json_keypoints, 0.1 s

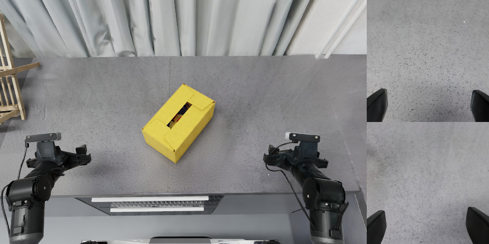R 271 -311 191, 71 -4 -70, -8 -100 -2, 79. L 274 325 187, 70 7 -71, 8 -100 -1, 79. Camera 6 -14 864, 47 0 -88, 0 -100 0
{"right": {"points": [186.0, -305.7, 275.4, 275.2, -261.5, 191.9, 266.9, -360.4, 189.7]}, "left": {"points": [190.2, 316.8, 272.6, 278.2, 275.2, 186.6, 269.9, 374.1, 187.6]}}

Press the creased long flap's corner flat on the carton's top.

{"right": {"points": [193.2, -309.2, 268.4, 279.5, -267.0, 180.7, 270.9, -366.9, 181.5]}, "left": {"points": [194.0, 318.0, 274.2, 283.8, 278.4, 189.0, 274.6, 378.0, 191.7]}}
